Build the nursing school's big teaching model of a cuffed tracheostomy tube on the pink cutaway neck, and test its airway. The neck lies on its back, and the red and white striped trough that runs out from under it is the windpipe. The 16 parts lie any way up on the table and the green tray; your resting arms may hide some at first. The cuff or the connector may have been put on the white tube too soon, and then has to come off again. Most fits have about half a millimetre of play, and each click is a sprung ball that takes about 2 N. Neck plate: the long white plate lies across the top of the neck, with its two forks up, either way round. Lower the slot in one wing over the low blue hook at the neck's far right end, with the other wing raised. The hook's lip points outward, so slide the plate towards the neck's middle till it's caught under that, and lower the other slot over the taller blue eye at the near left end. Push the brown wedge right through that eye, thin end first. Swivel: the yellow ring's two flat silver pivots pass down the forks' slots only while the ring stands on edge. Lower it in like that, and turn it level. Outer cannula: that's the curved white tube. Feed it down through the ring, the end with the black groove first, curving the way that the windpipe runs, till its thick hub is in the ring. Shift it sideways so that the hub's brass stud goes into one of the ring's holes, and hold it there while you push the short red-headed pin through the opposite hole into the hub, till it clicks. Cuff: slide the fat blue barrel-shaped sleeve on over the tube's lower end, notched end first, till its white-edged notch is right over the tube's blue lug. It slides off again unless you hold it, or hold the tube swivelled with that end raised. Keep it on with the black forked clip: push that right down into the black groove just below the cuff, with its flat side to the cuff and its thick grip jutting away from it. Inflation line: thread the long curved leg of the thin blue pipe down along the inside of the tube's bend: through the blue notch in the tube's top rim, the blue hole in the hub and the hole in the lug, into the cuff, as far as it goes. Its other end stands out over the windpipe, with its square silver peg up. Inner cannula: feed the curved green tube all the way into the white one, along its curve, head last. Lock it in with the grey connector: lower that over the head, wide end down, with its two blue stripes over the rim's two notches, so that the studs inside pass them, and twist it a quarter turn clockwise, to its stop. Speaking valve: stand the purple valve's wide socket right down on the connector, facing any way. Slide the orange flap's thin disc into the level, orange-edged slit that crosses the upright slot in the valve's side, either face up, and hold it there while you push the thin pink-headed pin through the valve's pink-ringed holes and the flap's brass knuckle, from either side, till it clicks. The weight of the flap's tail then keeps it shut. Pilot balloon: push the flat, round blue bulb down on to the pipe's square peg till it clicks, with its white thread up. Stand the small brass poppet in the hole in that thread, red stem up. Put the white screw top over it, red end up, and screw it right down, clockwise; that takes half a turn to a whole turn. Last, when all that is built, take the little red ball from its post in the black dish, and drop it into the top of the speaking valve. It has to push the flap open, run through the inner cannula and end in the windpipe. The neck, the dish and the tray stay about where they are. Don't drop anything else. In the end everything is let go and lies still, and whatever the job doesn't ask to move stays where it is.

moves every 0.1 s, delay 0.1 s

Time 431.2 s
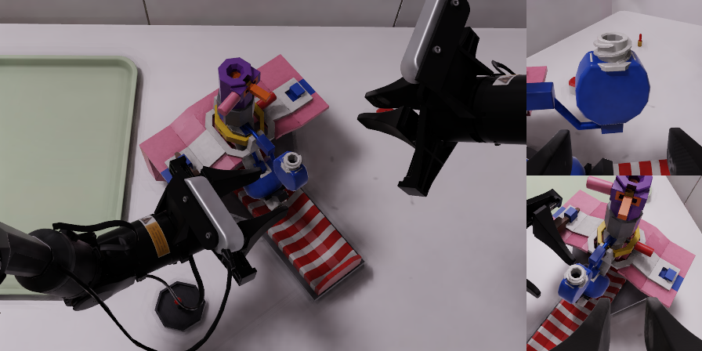C565 R525649337432562538536484592018 L496683328583519552553495416051

L501474503507500493500
L503474504507501493500
L504474504507501493500
L504475504507501494500
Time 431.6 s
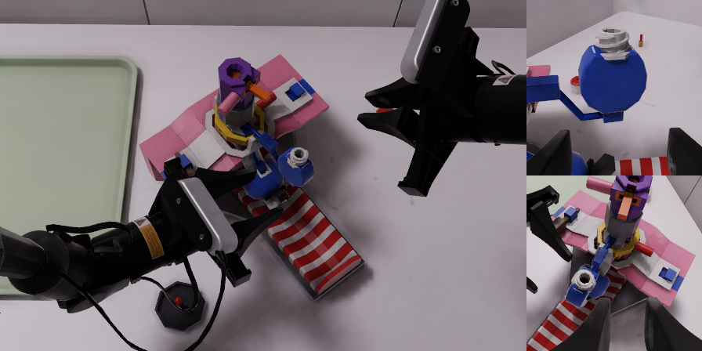C565 R525649337432562538536484592018 L495683328583519552554495416051

L504475504507500494500
L503478504506500495500
L503484504504500496500
L502491503502500498500
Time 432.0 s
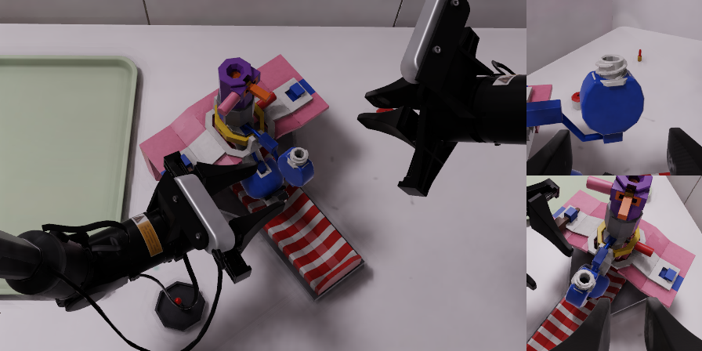C565 R525649337432562538536484592018 L495678328584513552553496415051

L501497501
hold
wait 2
R506507506492507502500 L486497500499500502500
R512514511483514505500 L472493500499500504500
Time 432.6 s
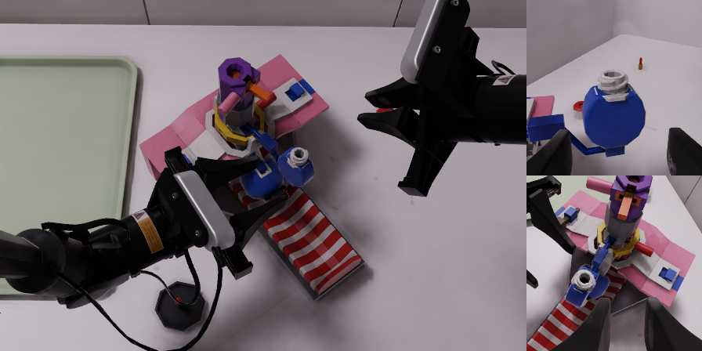C565 R525649337432562538537484592018 L495676329584511553553497415051

R521522517474523509500 L453492498498498508500
R527526520469528511500 L442495494497497512500
R531527521466531513500 L440498492498496514500
R532527521465532514500 L443501490498495514500
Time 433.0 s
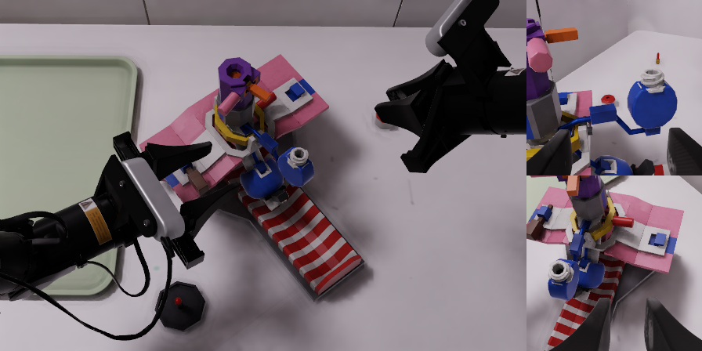C565 R532656342436566538560513579018 L480670330582516555555504417051

R533527520466534515500 L453504491498494513500
R533527520466535515500 L462505492498494511500
R533526519467535516505 L477507494498496507500
R533525519467535517500 L489508495497498503500
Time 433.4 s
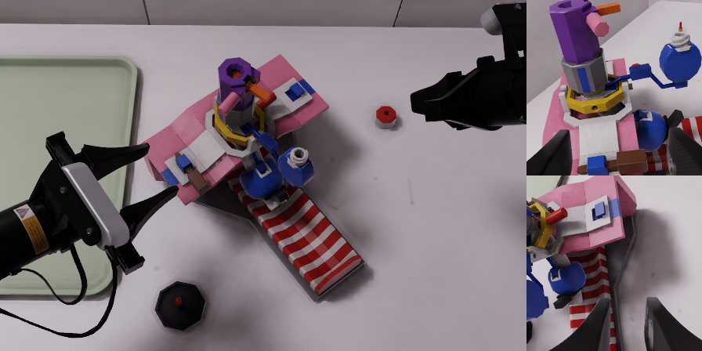C565 R542666348440571537580548537019 L465668328576524560558513420051

R533525517468536517500 L495508497497498501500
R533524517469536518500 L497507498497499501500
R534524516470537518505 L498506498497499501500
R535524516470537518505 L498505499497498500500
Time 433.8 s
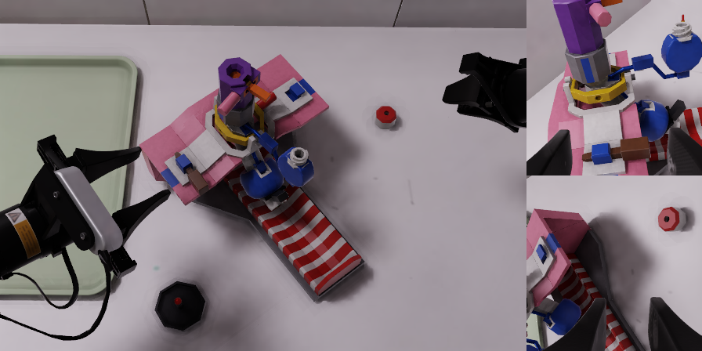C565 R553674353442574536573566482024 L464669327576526560558514420051

R536524515471537519500 L498505499497499500500
R537524514471537520500 L499504499
R537523513472538520500
R537523512472538520500
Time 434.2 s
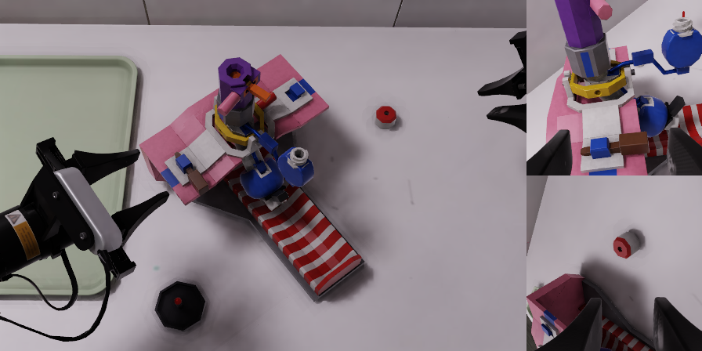C565 R565683358444574537540563434027 L463670327575527560559513420051

R537522511473538521500
R538523511474538521500
R539524510475538522500
R539524509475539522500
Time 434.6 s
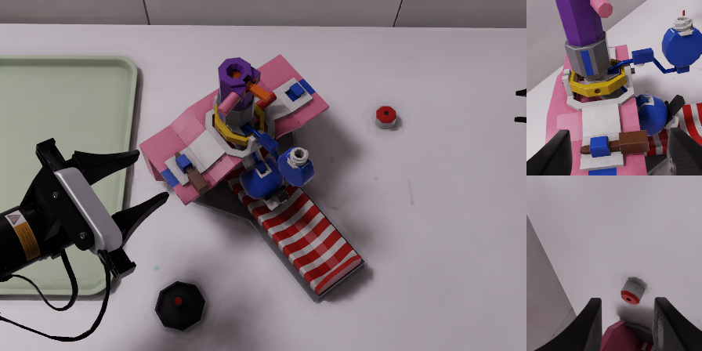C565 R577691363445574539492542410027 L463670327575527560559512420051

R537523508477536522500
R534522507479534521500
R526517505484527517500
R520513504487521514500
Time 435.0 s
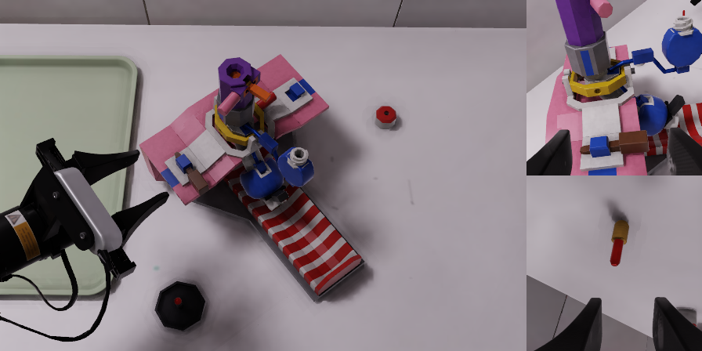C565 R589698366446573543452516414027 L463670327575527560559512420051

R512506503493512508500
R505502502496506504500
hold
R500499502
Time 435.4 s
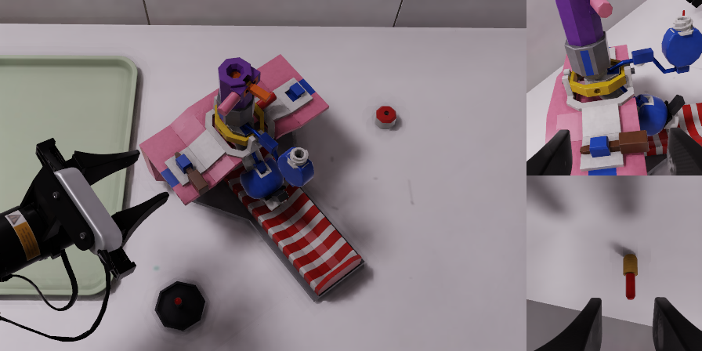C565 R594702367447572545436500423027 L463670327575527560559512420051

hold
hold
hold
hold
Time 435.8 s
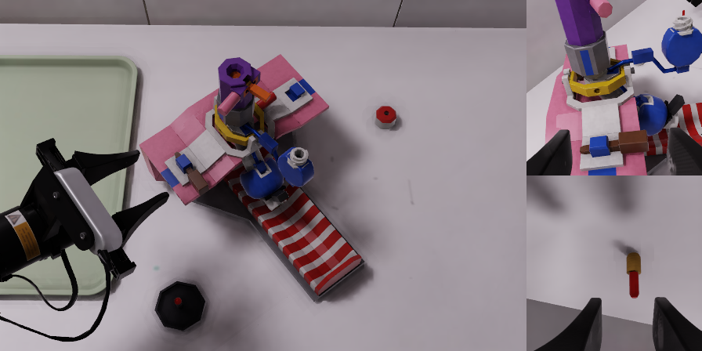C565 R595701367447572545435500424027 L463670327575527560559512420051

hold
hold
R494503502501500501500
R489506504
R487508505
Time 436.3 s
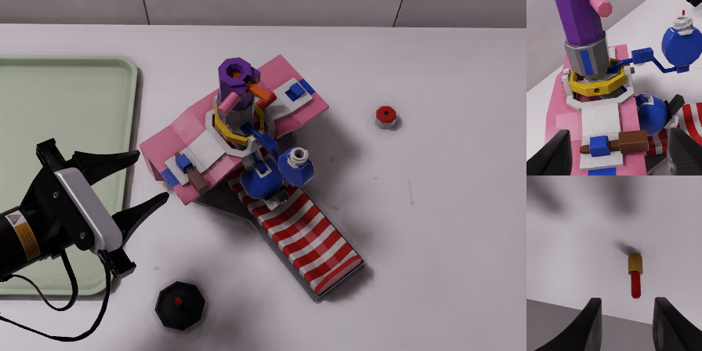C565 R594702368447571546435500424027 L463670327575527560559512420051

R489509503501501500500
R492509503
R494509503
R494510503
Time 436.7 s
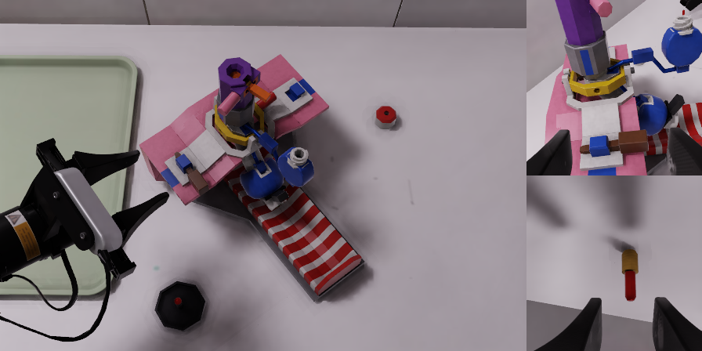C565 R591703369446570547434499425027 L463670327575527560559512420051

R495509502
R495509502
R495509502
R497507502
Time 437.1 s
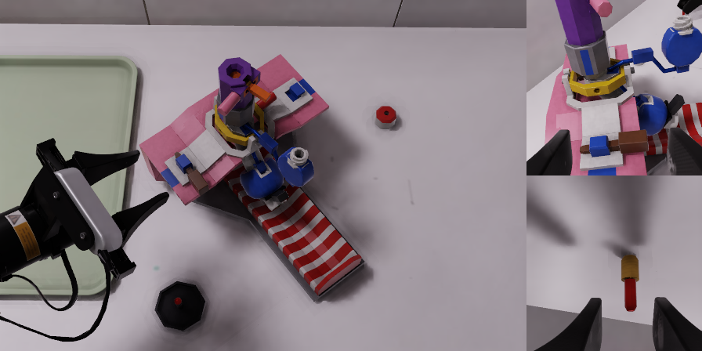C565 R589705370446570547434499425027 L463670327575527560559512420051

R498505501
R500503500
R500502500
R500502500
R500502500
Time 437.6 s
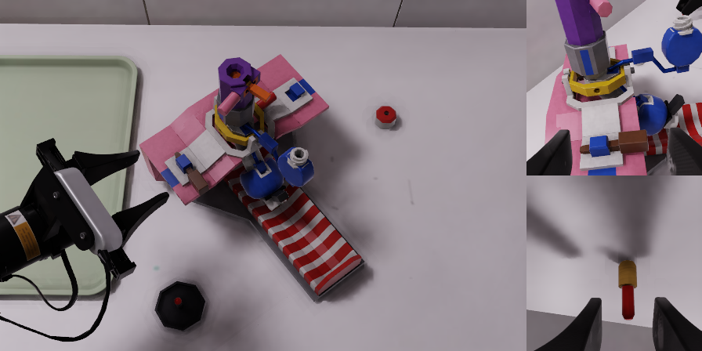C565 R589706371446570547434499425027 L463670327575527560559512420051

R500502500
R499502499
hold
hold
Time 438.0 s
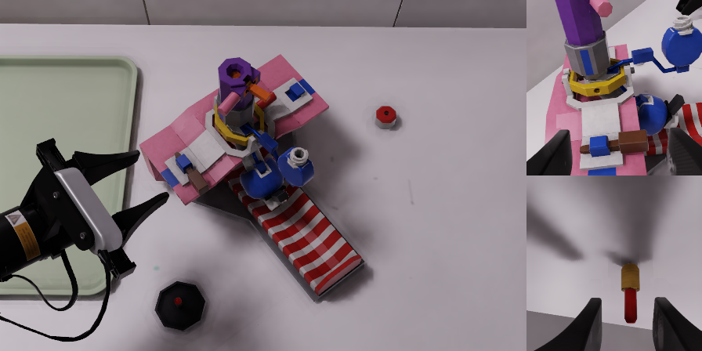C565 R589707371447571547434500425027 L463670327575527560559512420051

hold
hold
hold
R500500500500500500472
R500500500500500500472
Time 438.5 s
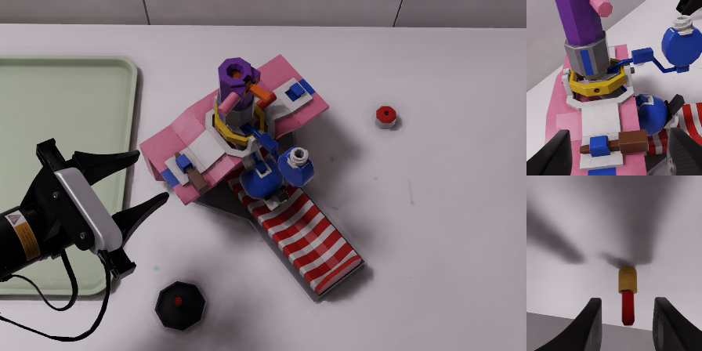C565 R589707371447571547434500425020 L463670327575527560559512420051

R500499500500500500487
R500499500500500500495
R500499500500500500495
R500500500500500500495
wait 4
R496485499500499501495 L500499501501500500540
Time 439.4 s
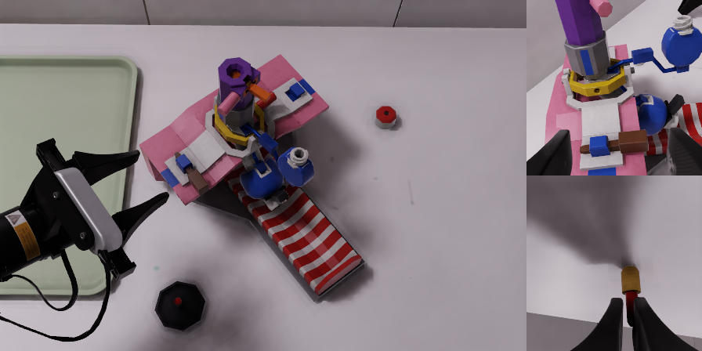C565 R589707371447571547434500425005 L463670327575527560559512420051

R492471498500498501495 L500498501501500500540
R471463494498493502495 L500498501501500500532
R450462489497488503495 L500498501501500500513
R435463485496485504495 L500498501501500500505
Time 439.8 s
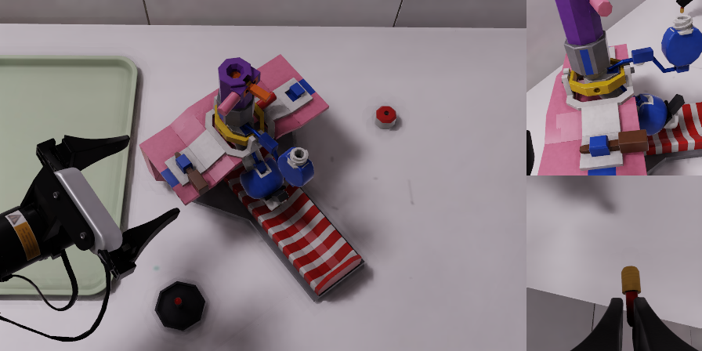C565 R584698371446570546436501423005 L463670327575527560559512420095

R430463482496485504495
R430462479496485504495
R432462477496486504495
R432464474496486503495
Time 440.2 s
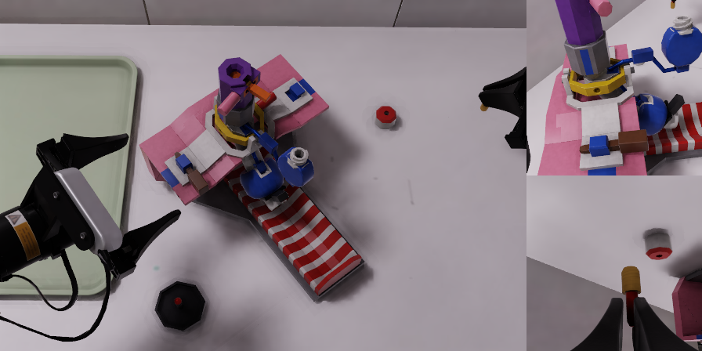C565 R562686367437569535450497414005 L463670327575527560559512420098

R433466471496487503495
R435464469497487503495
R438462469498488503495
R441458468500489503495
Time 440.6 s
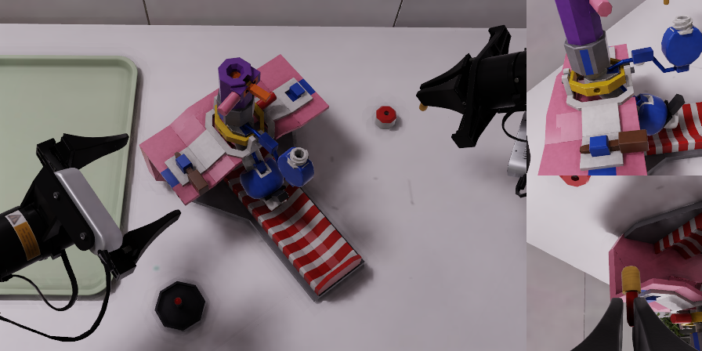C565 R539673359430568524463494407005 L463670327575527560559512420098

R443456468501490503495
R443461464500490503495
R442467461499489503495
R448478460497490502495
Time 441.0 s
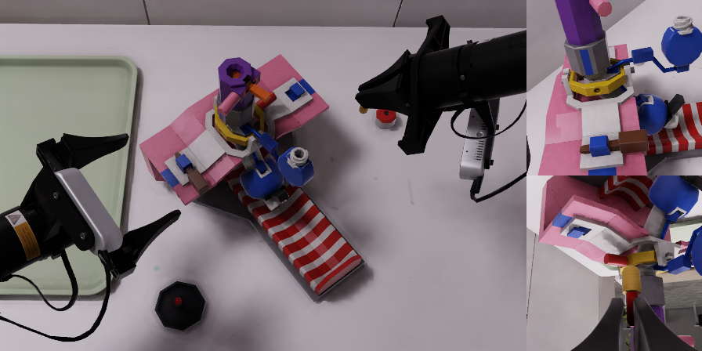C565 R519660349425564517475495403005 L463670327575527560559513420098

R453487461495490501495
R469501473496494500495
R483513484497496500495
R494512494
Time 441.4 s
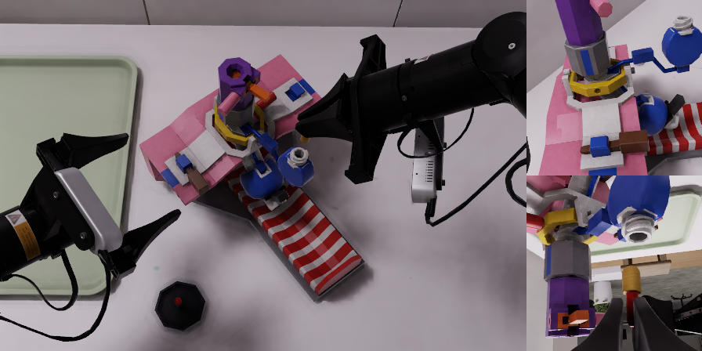C565 R505656338423564506486491401005 L463670327575527560559513420098

R498506500
R499503502
R499502502
R499502502
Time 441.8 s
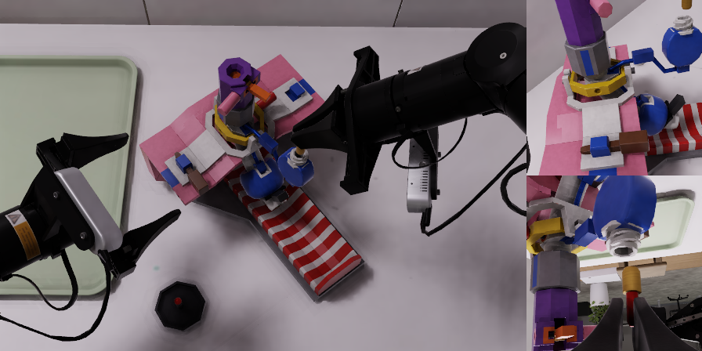C565 R504658336423564505486491401005 L463670327575527560559513420098

R500502502
hold
hold
hold
